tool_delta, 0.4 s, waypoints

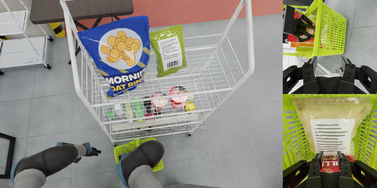R -53 1518 127, 13 99 4, -24 0 97, 30. L -329 1452 176, 84 53 -7, -53 81 -23, 50. Camera 1651, 0 91 42, 100 -1 0

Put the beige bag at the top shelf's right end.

R497496524500500500500 L500500500500500500499
